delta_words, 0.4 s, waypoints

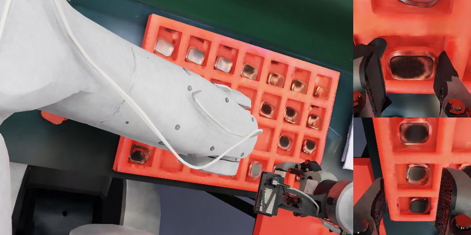R 485 601 -189, 0 100 0, 23 0 97, 39. L 250 676 -61, 5 100 0, -23 1 -97, 35. Camera 709, 40 91 -9, 92 -40 0

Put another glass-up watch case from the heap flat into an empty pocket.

R right 0 tipaway 0 close 1 L up 3 near 1 open 15
